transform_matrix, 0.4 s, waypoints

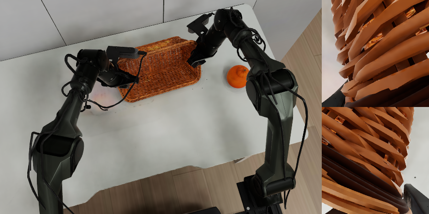R 452 -247 106, 2 28 -96, 46 -86 -24, 38. L 445 27 96, 4 -23 -97, -46 -87 19, 38. Camera 23 12 1013, 31 -9 -95, -28 -96 0
right matrix: 0.890 0.456 0.025 0.452 0.431 -0.858 0.280 -0.247 0.149 -0.238 -0.960 0.106; gripper: 0.038
left matrix: 0.888 -0.459 0.038 0.445 -0.438 -0.868 -0.235 0.027 0.141 0.191 -0.971 0.096; gripper: 0.038

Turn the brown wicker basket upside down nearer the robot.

right matrix: 0.872 0.480 0.101 0.472 0.439 -0.855 0.275 -0.252 0.218 -0.195 -0.956 0.121
left matrix: 0.898 -0.428 0.105 0.464 -0.387 -0.880 -0.274 0.033 0.209 0.205 -0.956 0.123
